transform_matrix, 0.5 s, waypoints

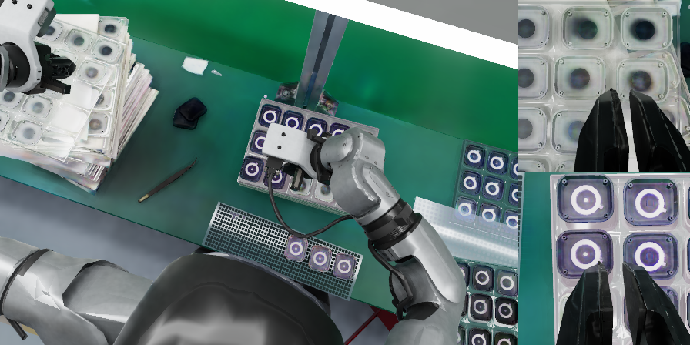R 266 44 74, -7 47 -88, 99 15 0, 11. L 231 386 201, 49 5 -87, 10 -100 0, 8. Camera 102 20 720, 20 9 -98, 43 -90 0
right matrix: -0.130 0.989 -0.071 0.266 0.872 0.148 0.466 0.044 0.472 -0.002 -0.882 0.074; gripper: 0.011
left matrix: 0.864 0.100 0.493 0.231 0.088 -0.995 0.047 0.386 0.495 0.003 -0.869 0.201; gripper: 0.008

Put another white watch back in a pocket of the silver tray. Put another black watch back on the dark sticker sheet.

right matrix: -0.128 0.989 -0.073 0.262 0.871 0.148 0.469 0.054 0.474 -0.003 -0.880 0.065; gripper: 0.010
left matrix: 0.866 0.100 0.490 0.238 0.091 -0.995 0.042 0.386 0.492 0.008 -0.871 0.194; gripper: 0.006
